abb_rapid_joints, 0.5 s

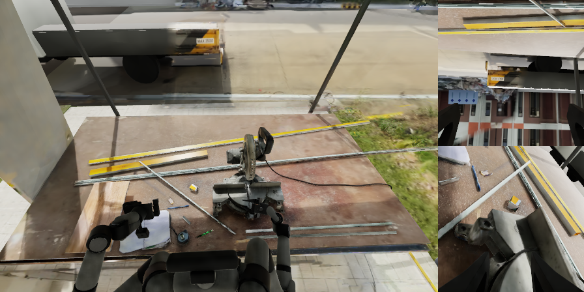R joints 36 29 33 -132 14 -21 -79, 358 -192 190, 43 87 -25, 82 -25 52, 33. L joints 51 70 126 -142 6 -66 -69, 283 260 418, 80 1 -60, -3 100 -3, 89. Camera -119 -39 1187, 68 -3 -73, -6 -100 -1
T_ROB_R: MoveAbsJ [35.8,28.9,33.1,-132.2,13.9,-21.0,-79.2], vmax, fine, tool0;
T_ROB_R: g_MoveTo 32.8;
T_ROB_L: MoveAbsJ [50.6,69.8,126.3,-141.8,5.5,-66.2,-68.7], vmax, fine, tool0;
T_ROB_L: g_MoveTo 88.9;

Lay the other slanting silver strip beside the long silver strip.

T_ROB_R: MoveAbsJ [30.4,33.6,23.4,-135.3,9.7,-16.8,-77.2], vmax, fine, tool0;
T_ROB_R: g_MoveTo 34.0;
